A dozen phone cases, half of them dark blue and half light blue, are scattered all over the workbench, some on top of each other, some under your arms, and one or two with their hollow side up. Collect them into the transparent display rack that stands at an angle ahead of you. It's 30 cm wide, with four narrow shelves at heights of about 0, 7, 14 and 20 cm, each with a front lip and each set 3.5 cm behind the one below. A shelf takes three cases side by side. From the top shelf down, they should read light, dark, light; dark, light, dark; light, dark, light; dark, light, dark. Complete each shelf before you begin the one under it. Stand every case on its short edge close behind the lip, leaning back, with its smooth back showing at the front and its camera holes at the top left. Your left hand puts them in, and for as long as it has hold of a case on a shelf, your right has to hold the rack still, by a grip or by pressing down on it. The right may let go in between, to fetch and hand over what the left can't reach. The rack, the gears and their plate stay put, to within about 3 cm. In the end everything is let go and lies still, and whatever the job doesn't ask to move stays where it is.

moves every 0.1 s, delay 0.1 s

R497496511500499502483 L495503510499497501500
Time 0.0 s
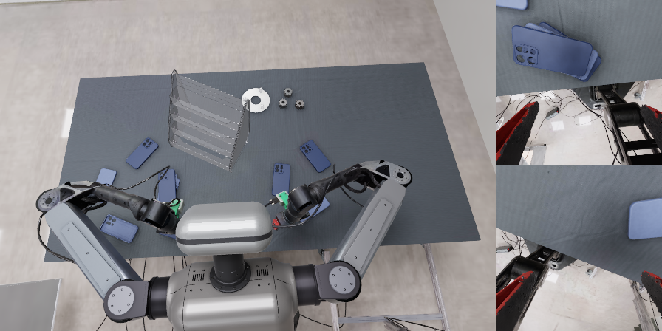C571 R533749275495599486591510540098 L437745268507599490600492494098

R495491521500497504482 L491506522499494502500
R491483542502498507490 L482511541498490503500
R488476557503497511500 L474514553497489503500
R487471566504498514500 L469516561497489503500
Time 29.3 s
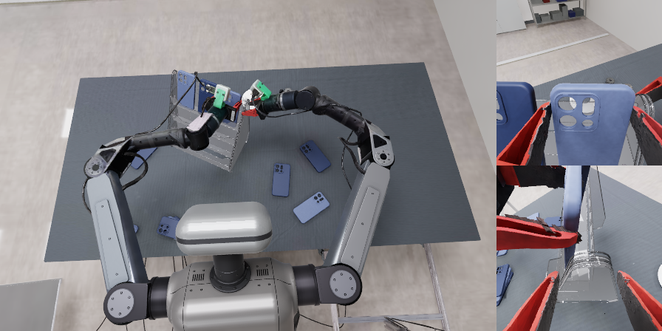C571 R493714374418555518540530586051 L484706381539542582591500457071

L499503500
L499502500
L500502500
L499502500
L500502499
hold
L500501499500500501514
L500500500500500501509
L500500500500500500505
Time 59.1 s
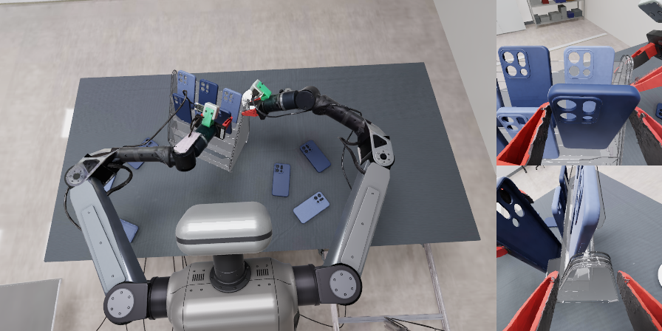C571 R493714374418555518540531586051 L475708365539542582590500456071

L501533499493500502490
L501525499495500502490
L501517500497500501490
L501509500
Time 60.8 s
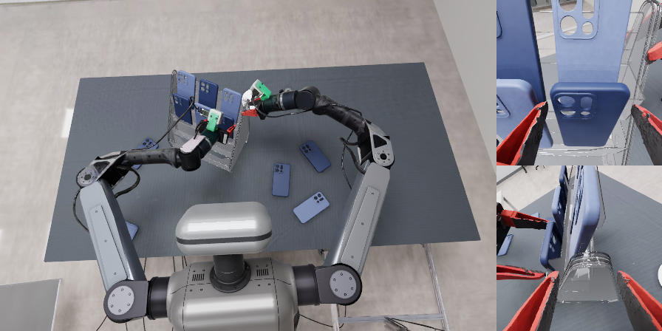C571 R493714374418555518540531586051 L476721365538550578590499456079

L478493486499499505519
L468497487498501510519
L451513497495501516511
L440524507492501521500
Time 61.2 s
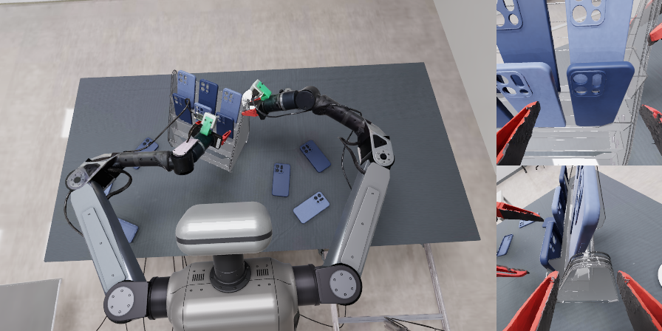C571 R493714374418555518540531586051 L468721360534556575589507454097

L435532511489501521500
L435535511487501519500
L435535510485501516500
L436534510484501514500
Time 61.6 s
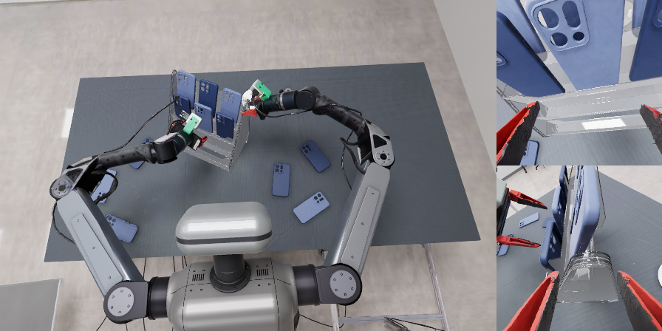C571 R493714374418555518540531586051 L444733362519576563581525446097

L436533510484501510500
L437533510484500508500
L437534510484499505500
L440534510483499503500
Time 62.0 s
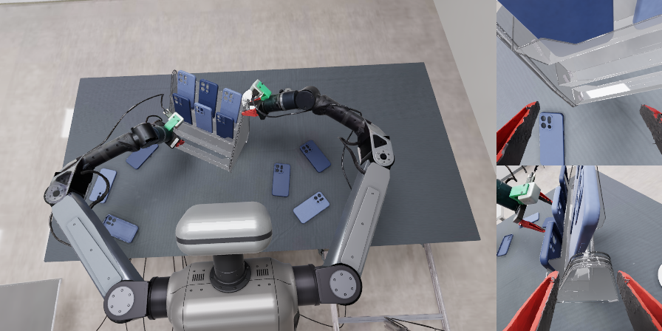C571 R493714374418555518540531586051 L420746365509590542574522437097

L440533510484497500500
L441533510486495498500
L447531508489494496500
L453530507491494495500
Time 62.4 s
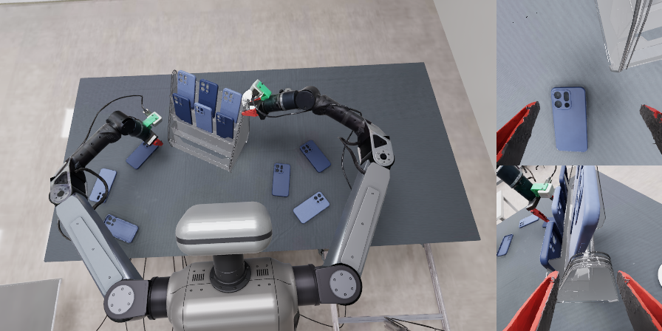C571 R493714374418555518540531586051 L395759367509597523576508435097

L470527505495495497500
L485525503497496498500
L498519501
L502513501
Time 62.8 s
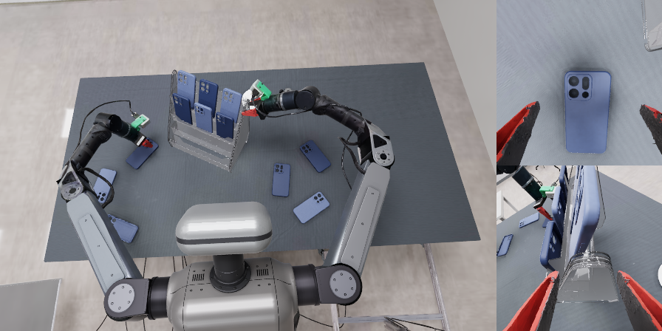C571 R493714374418555518540531586051 L383769368513598516579500439097

L502506501
L501502500
hold
hold
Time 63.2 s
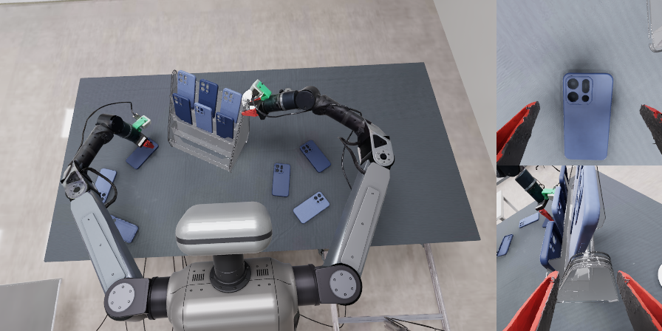C571 R493714374418555518540531586051 L383771369513598516579500439097

L501508500
L501515501
L501526500
L502532500
L503528499
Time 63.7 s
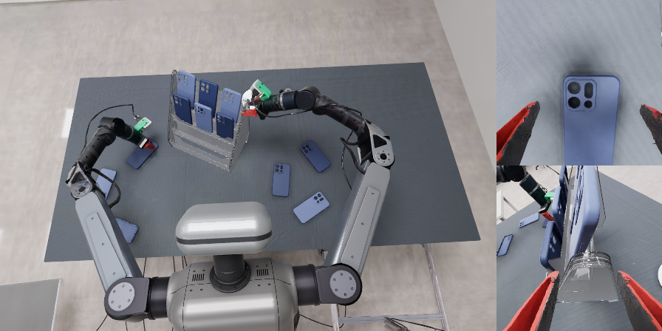C571 R493714374418555518540531586051 L383777369513598517579500439097

L503522499499499500500
L502514500
L502509500
L502504500
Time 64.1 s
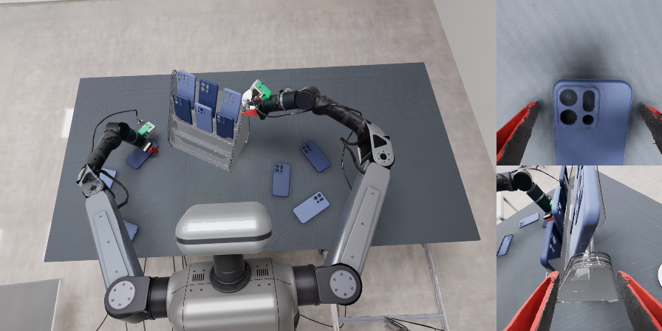C571 R493714374418555518540531586051 L383785369513598516580499440097

L501502500
L500501500500500500460
L501501500500500500460
L501501500500500500474
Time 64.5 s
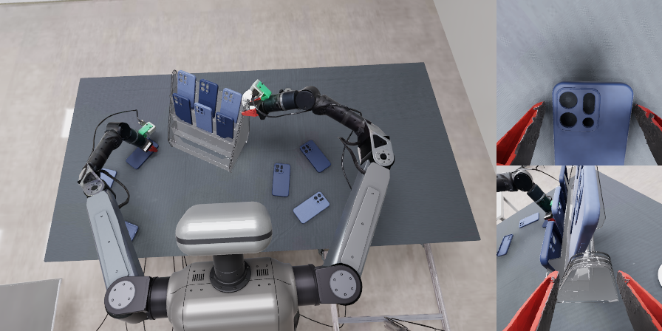C571 R493714374418555518540531586051 L383785369513598516580499440071

L501501500500500500488
L501501500500500500488
L501501500500500500488
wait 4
L499491500
L497482500
L496469500501501502490
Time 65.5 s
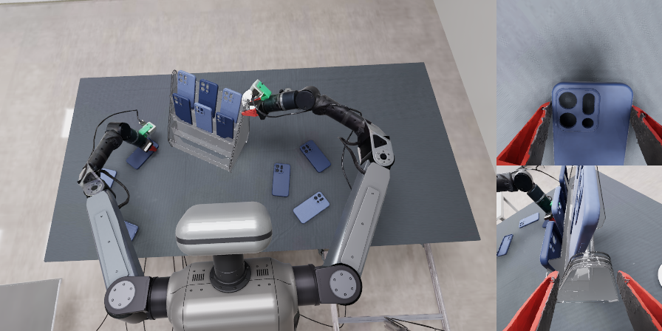C571 R493714374418555518540531586051 L384785369513598515580499439071

L494459500503501504490
L497460498507504506490
L500466495510506508490
L505469492514506509490
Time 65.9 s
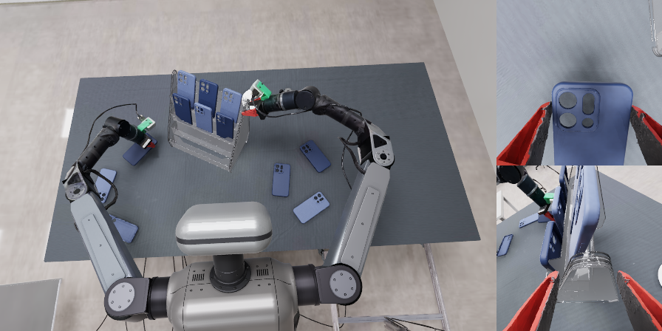C571 R493714374418555518540531586051 L386772369507597521577508437071

L508469491518505509490
L513467488522504506490
L516465487525502503490
L523462485529499497490
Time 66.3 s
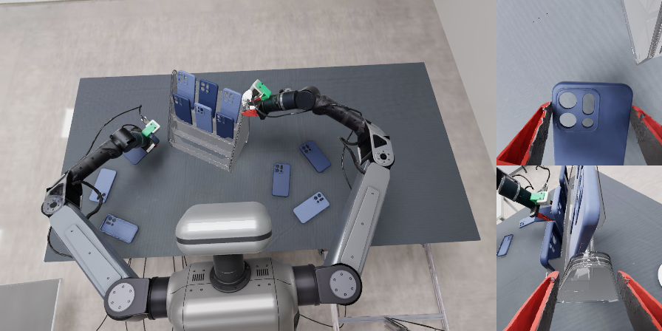C571 R493714374418555518540531586051 L394758366498586551572537441071

L529459485533498492490
L536461483533499485490
L540461483532499479490
L545464484528501474490
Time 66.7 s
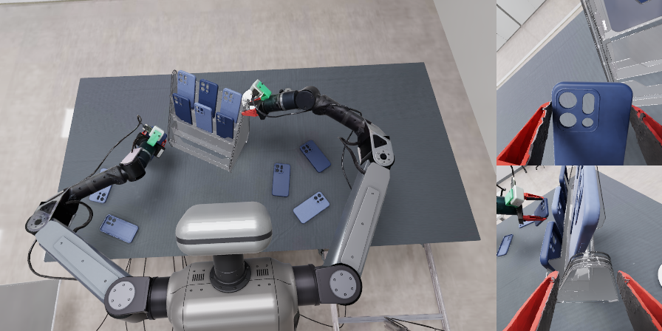C571 R493714374418555518540531586051 L407744363507556583581545463071

L551467485526504471490
L554470488524508469490
L556474489522511469490
L557479494518513473490
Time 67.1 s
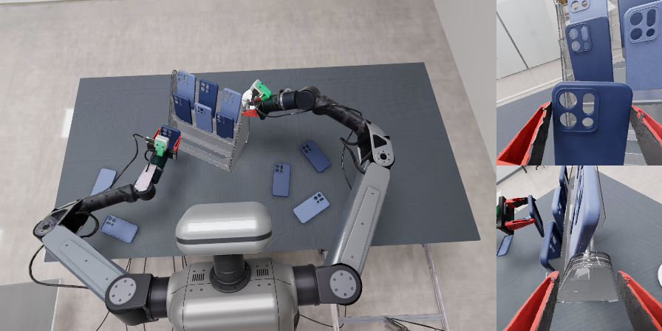C571 R493714374418555518540531586051 L428729359528512595594519470071

L555484500516513477490
L542493513510508486490
L532500523505504494490
L517503520502502498490
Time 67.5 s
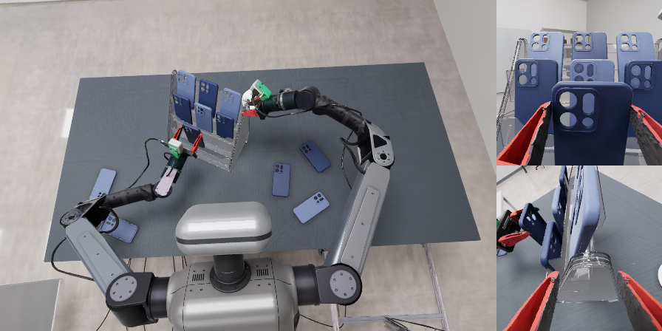C571 R493714374418555518540531586051 L447726361541485590591500458071

L508504514
L501502508
L498500505
L497498502
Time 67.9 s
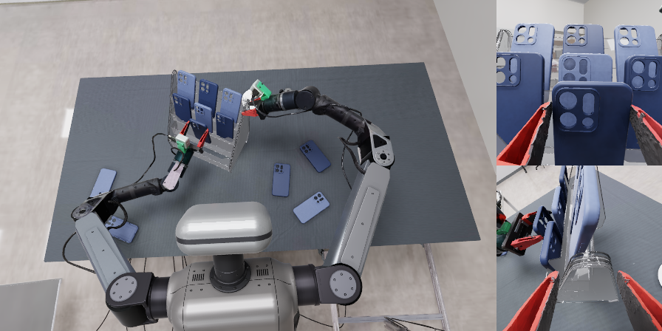C571 R493714374418555518540531586051 L451728365543484589590499456071

L496497502
L496497502
L496497502
L497498501
L498499501
L499499500
L499504501
L500509502499499501490
L500516505495499503490
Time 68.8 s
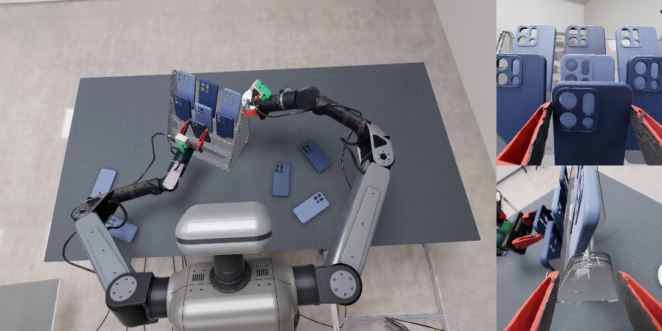C571 R493714374418555518540531586051 L451728366543483589590500457071

L501520507492499504490
L502519504493500503490
L503516501494501502490
L502510500496500501490
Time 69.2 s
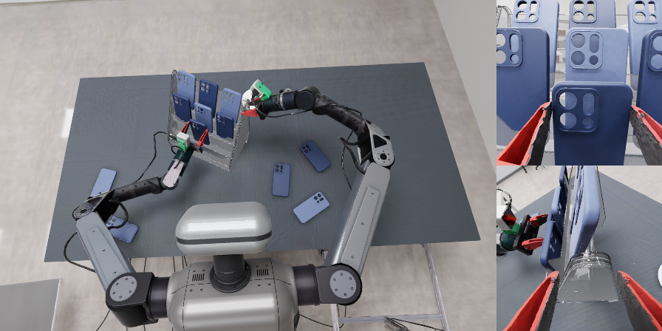C571 R493714374418555518540531586051 L450735368542493591591500458071

L501505499
L502502499
L501502499
hold
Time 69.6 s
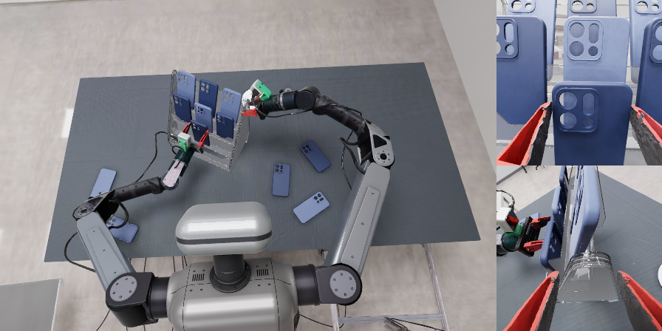C571 R493714374418555518540531586051 L450737368542495591591499458071

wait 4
L501500500500500500514
L500500500500500500509
L500500500500501500505
hold
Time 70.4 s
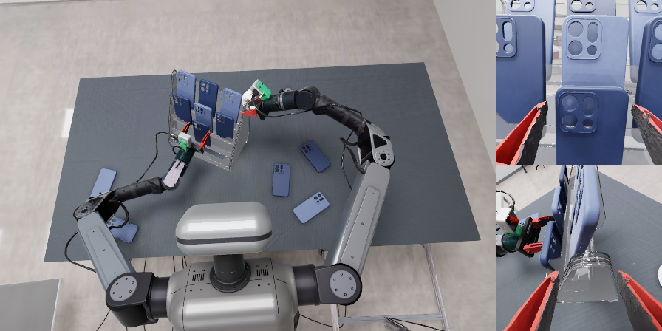C571 R493714374418555518540531586051 L451737368542495591591499458080

hold
hold
L495499494
L491499486501499500500
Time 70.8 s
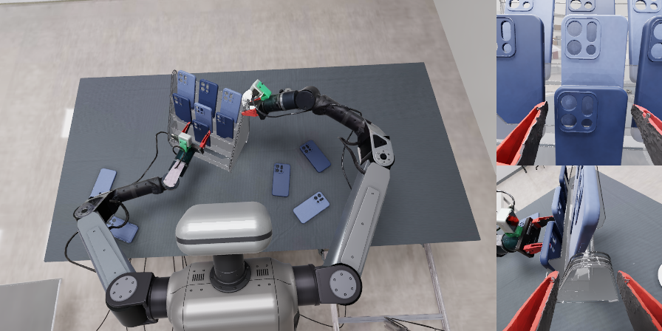C571 R493714374418555518540531586051 L451737368542495590591500458080

L476504477497497503519
L465509471493496506519
L446510473488494512511
L435512476484493517500
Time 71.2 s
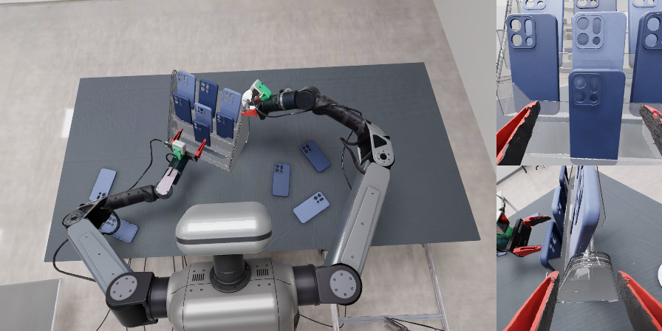C571 R493714374418555518540531586051 L442739359540504592592503460097

L430512476482492518500
L430510476483493518500
L432513474482494518500
L431513474481494517500
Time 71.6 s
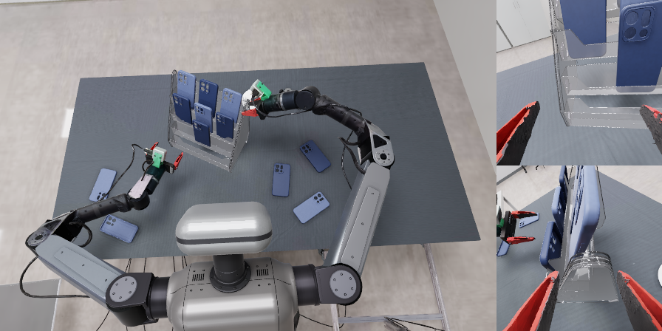C571 R493714374418555518540531586051 L414748346524542588592520466097

L431512474481494515500
L430512475481493514500
L430512475481493511500
L431512475481493508500
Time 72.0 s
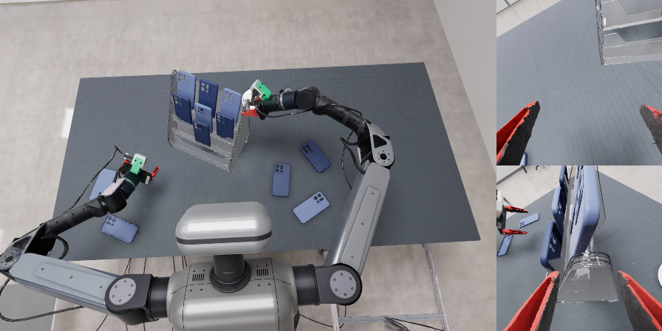C571 R493714374418555518540531586051 L392753336511566574589527463097

L429512475481492504500
L431512475481492502500
L432512476483491499500
L433513476483489496500
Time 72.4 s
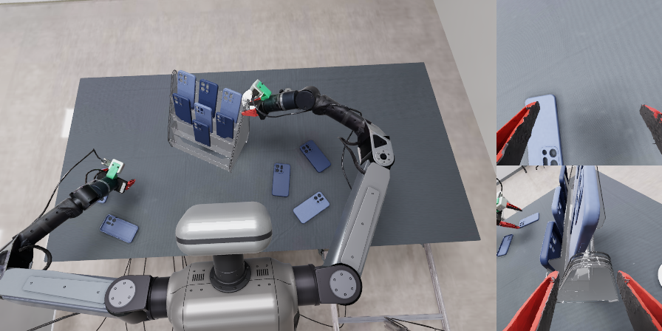C571 R493714374418555518540531586051 L367760324502585553590521463097

L434514475485488493500
L436513476487487491500
L450514482492489492500
L464516488495491494500
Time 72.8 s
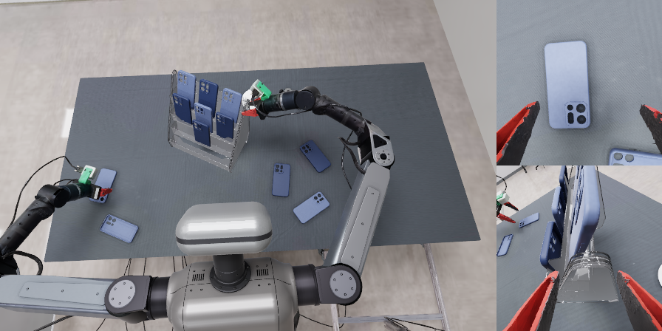C571 R493714374418555518540531586051 L343765314506593536596504473097

L483517493497496497500
L495516499
L503510502
L503504501
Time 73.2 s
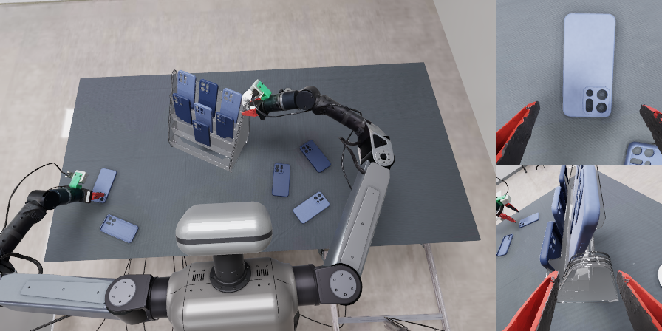C571 R493714374418555518540531586051 L336771311507594533598500478097

hold
hold
L500508500
L499515501
L499525500
